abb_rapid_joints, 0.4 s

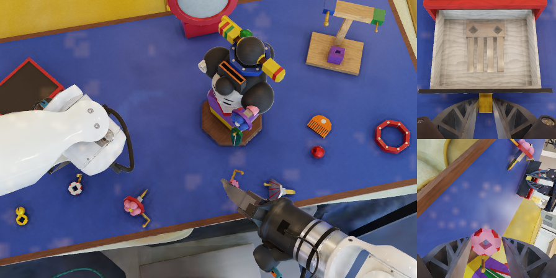R joints -145 -56 78 -127 -106 -9 -1, 252 -47 266, 68 58 -44, 9 54 84, 30. L joints 12 -37 22 -115 -142 -26 73, 393 235 240, 31 27 -91, 65 -76 0, 12. Camera 78 31 1036, 34 -5 -94, -15 -99 0
T_ROB_R: MoveAbsJ [-144.5,-56.2,77.6,-127.0,-106.0,-9.4,-1.3], vmax, fine, tool0;
T_ROB_R: g_MoveTo 29.7;
T_ROB_L: MoveAbsJ [11.6,-37.1,21.7,-114.5,-142.0,-25.5,73.0], vmax, fine, tool0;
T_ROB_L: g_MoveTo 12.0;

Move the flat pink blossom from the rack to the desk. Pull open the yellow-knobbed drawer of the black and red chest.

T_ROB_R: MoveAbsJ [-133.2,-54.9,70.0,-130.7,-114.6,-19.0,14.3], vmax, fine, tool0;
T_ROB_R: g_MoveTo 0.0;
T_ROB_L: MoveAbsJ [11.0,-37.2,22.4,-114.5,-142.5,-25.7,72.7], vmax, fine, tool0;
T_ROB_L: g_MoveTo 0.0;
